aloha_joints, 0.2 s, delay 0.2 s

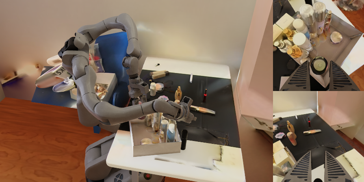R joints -57 -71 -15 -87 38 -38 59, 625 -359 209, 54 54 -64, 70 -71 0, 41. L joints -31 -1 111 -100 -161 35 45, 352 -200 158, 17 -22 -96, -80 -61 -1, 67. Camera 123 -1543 1248, 12 82 -56, 99 -14 0
[-0.538, -0.022, 1.933, -1.750, -2.806, 0.606, 0.791, 0.56, -0.997, -1.243, -0.254, -1.515, 0.661, -0.669, 1.024, 0.34]

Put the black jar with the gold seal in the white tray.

[-0.347, -0.116, 2.012, -1.668, -2.658, 0.523, 0.776, 0.50, -0.997, -1.243, -0.254, -1.515, 0.661, -0.669, 1.024, 0.35]
